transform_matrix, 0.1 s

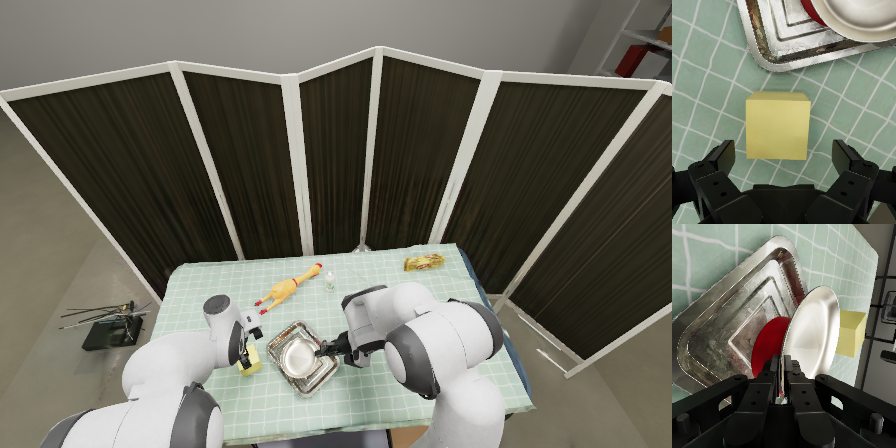R 374 29 66, -2 79 -61, -9 61 79, 4. L 364 286 116, 0 0 -100, -88 -47 0, 85. Camera -58 -17 1161, 70 -2 -71, -4 -100 0
right matrix: -0.995 -0.094 -0.017 0.374 -0.071 0.609 0.790 0.029 -0.064 0.788 -0.612 0.066; gripper: 0.004
left matrix: 0.473 -0.881 -0.001 0.364 -0.881 -0.473 0.004 0.286 -0.004 0.000 -1.000 0.116; gripper: 0.085

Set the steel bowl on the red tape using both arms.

right matrix: -0.995 -0.096 0.001 0.395 -0.057 0.599 0.799 0.034 -0.077 0.795 -0.601 0.062; gripper: 0.000
left matrix: 0.450 -0.893 -0.002 0.369 -0.893 -0.450 0.003 0.291 -0.004 0.000 -1.000 0.115
